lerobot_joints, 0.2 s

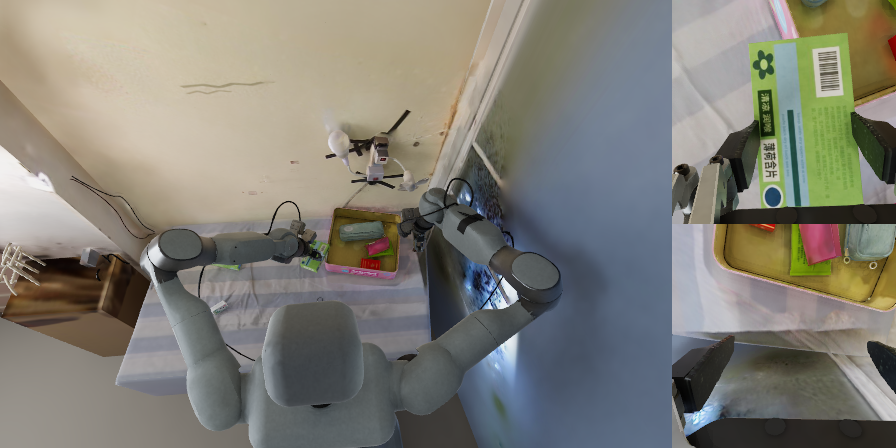R joints 58 32 -103 90 24 -21 -60, 532 -352 193, 21 1 -98, 98 3 21, 100. L joints -50 -68 107 -97 -141 19 -18, 529 14 117, 27 -29 -92, -48 -86 13, 63. Camera -108 -35 1357, 53 -3 -85, -8 -100 -1
{"right_j1.pos": 58.4, "right_j2.pos": 31.8, "right_j3.pos": -103.1, "right_j4.pos": 90.2, "right_j5.pos": 24.0, "right_j6.pos": -20.9, "right_j7.pos": -60.2, "right_grip.pos": 99, "left_j1.pos": -49.6, "left_j2.pos": -67.9, "left_j3.pos": 107.4, "left_j4.pos": -97.0, "left_j5.pos": -141.2, "left_j6.pos": 19.2, "left_j7.pos": -17.8, "left_grip.pos": 62}

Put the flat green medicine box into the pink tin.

{"right_j1.pos": 58.4, "right_j2.pos": 31.8, "right_j3.pos": -103.1, "right_j4.pos": 90.2, "right_j5.pos": 24.0, "right_j6.pos": -20.9, "right_j7.pos": -60.2, "right_grip.pos": 100, "left_j1.pos": -47.7, "left_j2.pos": -72.0, "left_j3.pos": 104.9, "left_j4.pos": -94.2, "left_j5.pos": -147.2, "left_j6.pos": 17.5, "left_j7.pos": -21.9, "left_grip.pos": 21}
